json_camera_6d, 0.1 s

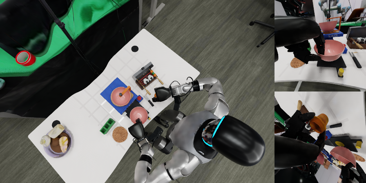R 144 30 888, -11 0 99, -87 49 -9, 50, tips -9 56 129, -3 118 127, -44 51 62. L 21 211 836, 11 -1 99, 29 96 -2, 2, tips -13 -84 122, -10 -95 121, -52 -48 59. Camera 950, 0 -24 -97
{"right": {"position": [0.144, 0.030, 0.888], "rotation": [0.483, 0.874, 0.054, -0.869, 0.486, -0.091], "gripper": 0.050, "thumb": [-0.009, 0.056, 0.129], "index": [-0.003, 0.118, 0.127], "middle": [-0.044, 0.051, 0.062]}, "left": {"position": [0.021, 0.211, 0.836], "rotation": [0.951, -0.288, -0.111, 0.287, 0.958, -0.025], "gripper": 0.002, "thumb": [-0.013, -0.084, 0.122], "index": [-0.010, -0.095, 0.121], "middle": [-0.052, -0.048, 0.059]}}

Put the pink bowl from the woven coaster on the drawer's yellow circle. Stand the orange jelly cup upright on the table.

{"right": {"position": [0.196, -0.010, 0.897], "rotation": [0.447, 0.893, 0.046, -0.888, 0.449, -0.093], "gripper": 0.004, "thumb": [-0.010, 0.056, 0.129], "index": [-0.003, 0.118, 0.127], "middle": [-0.044, 0.051, 0.062]}, "left": {"position": [0.023, 0.198, 0.840], "rotation": [0.960, -0.255, -0.117, 0.253, 0.967, -0.030], "gripper": 0.000, "thumb": [-0.013, -0.084, 0.122], "index": [-0.010, -0.095, 0.121], "middle": [-0.052, -0.048, 0.059]}}
